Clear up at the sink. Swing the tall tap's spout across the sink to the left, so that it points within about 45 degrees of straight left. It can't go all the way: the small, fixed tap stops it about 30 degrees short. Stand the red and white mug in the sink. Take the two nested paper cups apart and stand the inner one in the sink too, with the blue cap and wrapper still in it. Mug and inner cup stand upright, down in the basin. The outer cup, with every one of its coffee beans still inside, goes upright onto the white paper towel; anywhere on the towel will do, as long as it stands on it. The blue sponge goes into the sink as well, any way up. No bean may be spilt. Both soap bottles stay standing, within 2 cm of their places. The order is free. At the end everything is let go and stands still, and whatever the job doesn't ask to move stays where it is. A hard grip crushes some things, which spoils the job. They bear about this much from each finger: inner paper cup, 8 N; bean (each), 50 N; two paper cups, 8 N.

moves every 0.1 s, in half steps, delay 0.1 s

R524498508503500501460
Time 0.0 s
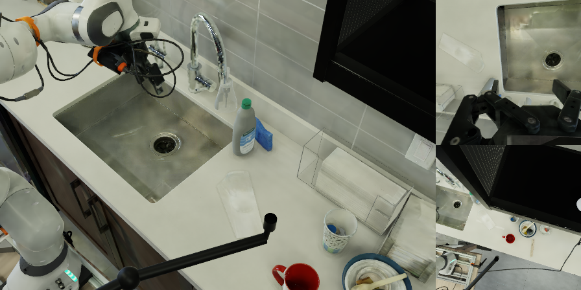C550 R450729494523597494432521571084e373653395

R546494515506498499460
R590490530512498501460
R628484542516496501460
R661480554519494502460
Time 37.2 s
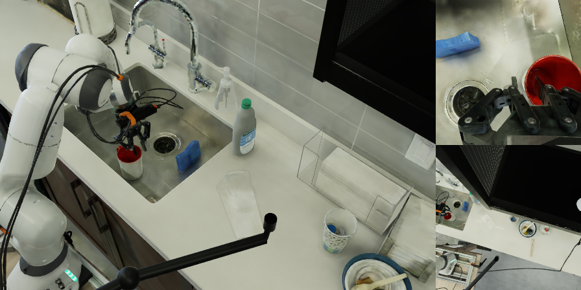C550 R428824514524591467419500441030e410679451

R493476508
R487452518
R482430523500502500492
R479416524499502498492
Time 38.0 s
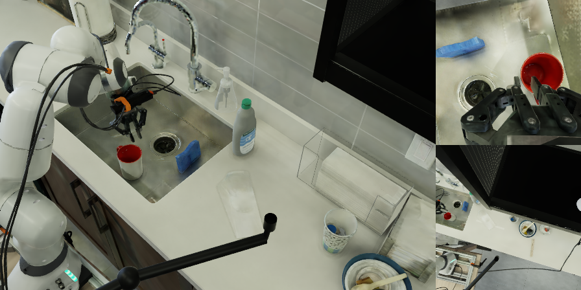C550 R427805517522592469416502446022e404670442

R602394405514534497500
R623414380514534497500
R632438371513532495500
R633456373516532496500
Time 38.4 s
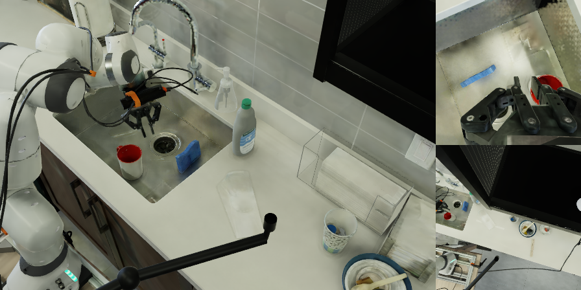C550 R442792506519594471409506460022e401662431

R630464377517532494500
R628466382517530494500
R628466387517530494500
R630464390517528494500
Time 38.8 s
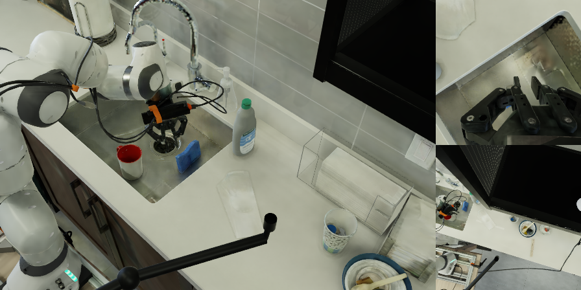C550 R466785484517595474403512478022e399657418

R635464395516528492500
R638464397516528492500
R642468400515528490500
R645468405513530491500
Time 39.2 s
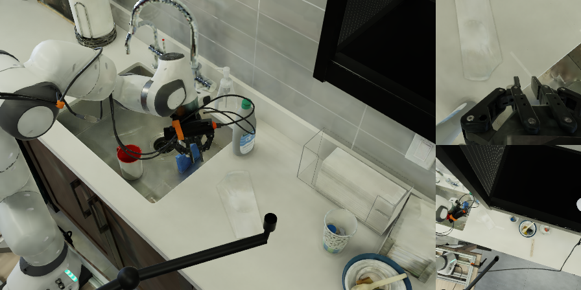C550 R487779465518596478402517494022e399656412

R652468410513530491500
R661468415513530491500
R669472422512530489500
R677480424512532489500
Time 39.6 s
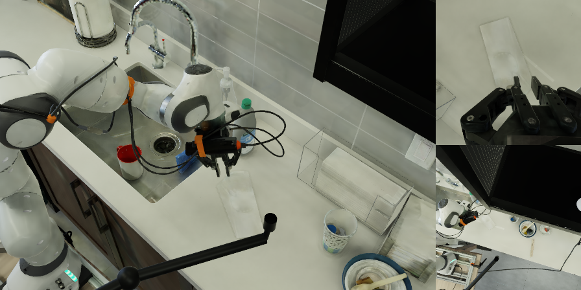C550 R505773450519596481403521509022e401656409

R683488428511532490500
R689492430510532488500
R694494431510532488500
R700496433508532489500
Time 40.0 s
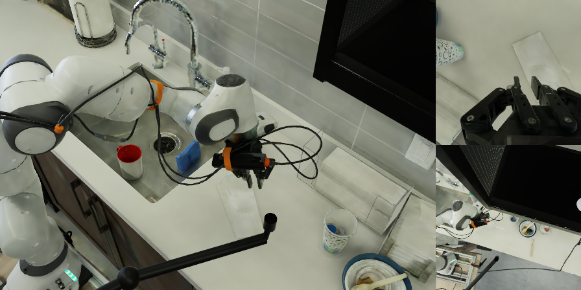C550 R527767436522596482407527527022e410659408

R701496432507532487500
R703496431505530488500
R686504438504528491500
R671512443504526494500
